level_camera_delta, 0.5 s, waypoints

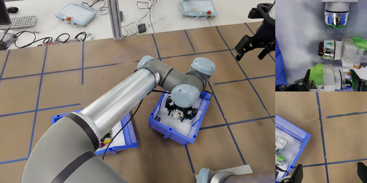R 436 475 413, 0 99 -10, 100 1 7, 88. L 184 717 262, -13 96 -23, 87 0 -50, 64. Camera 772, 0 87 49, 100 0 0

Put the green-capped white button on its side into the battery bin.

R500500500 L498503498499500500512
